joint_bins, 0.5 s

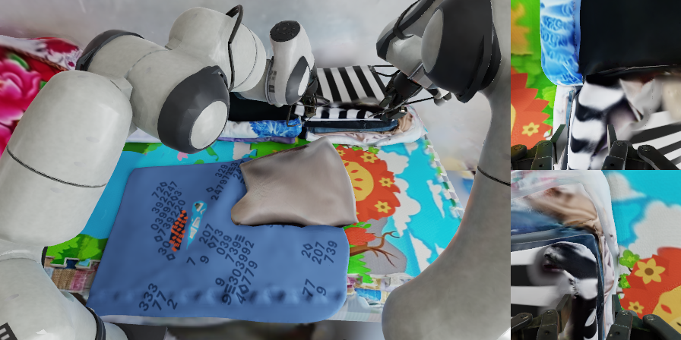R joints 4 27 -14 -107 35 144 57, 700 -375 154, 28 18 -94, -96 4 -28, 48. L joints -39 48 8 -81 -18 159 -116, 719 -153 147, 42 -29 -86, 91 17 39, 48. Camera -141 -28 772, 68 4 -74, 6 -100 1

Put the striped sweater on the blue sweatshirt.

127 131 129 129 130 129 124 22 128 131 128 128 128 131 127 22
